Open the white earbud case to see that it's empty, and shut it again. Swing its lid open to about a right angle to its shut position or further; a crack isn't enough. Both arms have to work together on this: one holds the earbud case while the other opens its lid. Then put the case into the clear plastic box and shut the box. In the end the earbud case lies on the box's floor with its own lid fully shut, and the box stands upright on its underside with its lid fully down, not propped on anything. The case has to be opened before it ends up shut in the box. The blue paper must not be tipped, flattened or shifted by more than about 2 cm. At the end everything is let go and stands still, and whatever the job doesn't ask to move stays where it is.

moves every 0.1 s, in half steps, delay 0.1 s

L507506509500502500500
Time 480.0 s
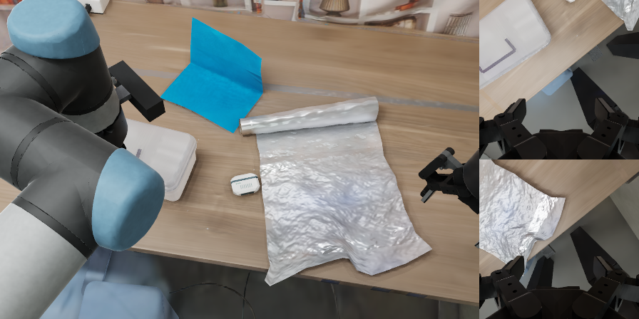C560 R579647307498600497565499424085 L456648327498600497566499425085

L531522530500508500500
L563546560500518500500
L595574583502526498500
L619600596502534498500
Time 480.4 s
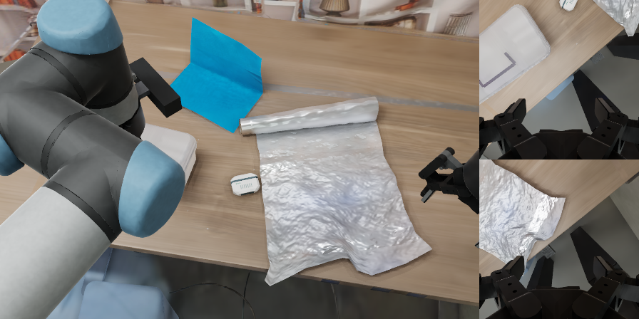C560 R579647307498600497565499424085 L463653334498600498560499420085

L633624596502538498500
L638642587500540500500
L634652572500538500500
L621652553500536500500
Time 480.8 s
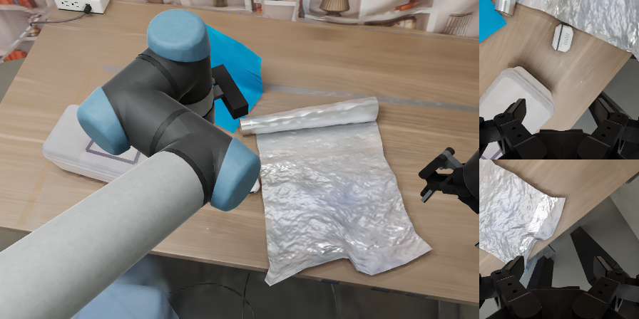C560 R579647307498600497565499424085 L486674351500600499541500409085

L604638536500532500500
L578612519500526500500
L548576507500516500500
L518536501500508500500
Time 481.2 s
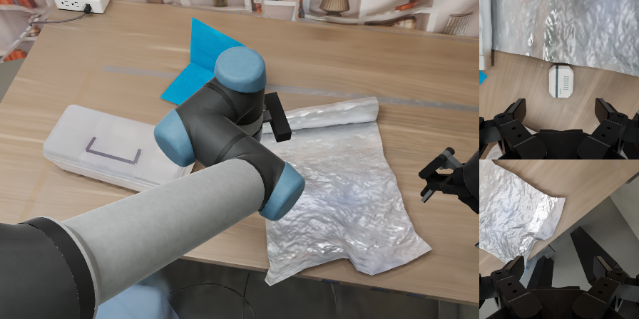C560 R579647307498600497565499424085 L504696358500600500523500403085

L502514498
L497506494
L497506496
L497506496
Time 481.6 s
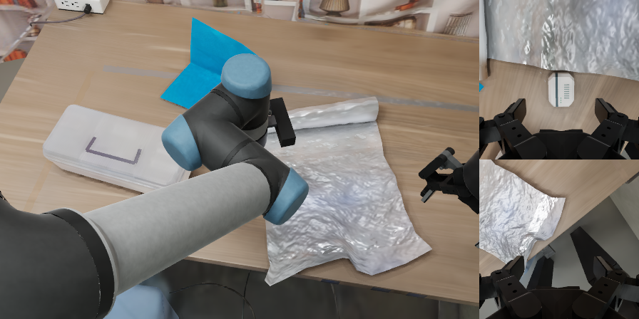C560 R579647307498600497565499424085 L506699359501600501521500402085

L497504496
L498502498
hold
hold
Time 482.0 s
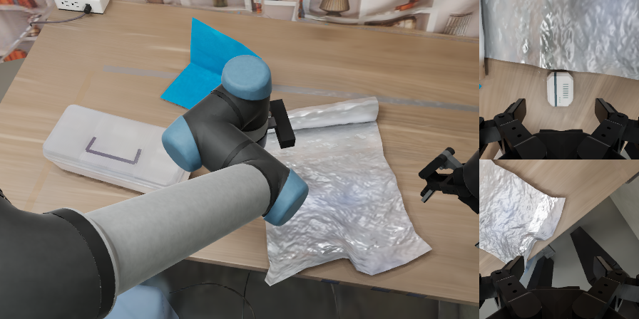C560 R579647307498600497565499424085 L506700358500600500521500402085

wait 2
L500512500500500500481
L500522498500500500481
L500526498500500500483
L500524498
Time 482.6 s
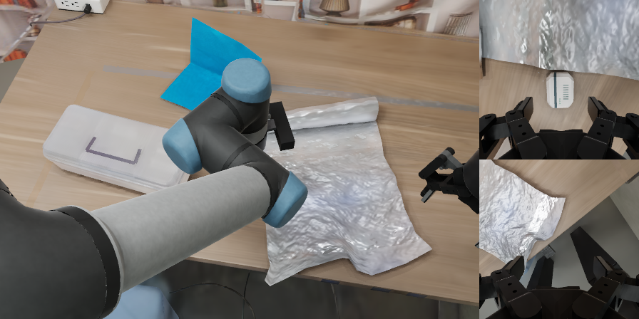C560 R579647307498600497565499424085 L506702358500600500521500402067

L500524500
L500524500
L500520500500498500500
L498518498
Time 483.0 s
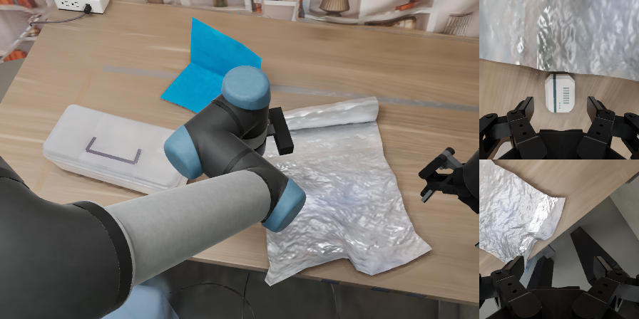C560 R579647307498600497565499424085 L506706358500600500521500402066

L498518498
L500518498
L500516500
L500512500
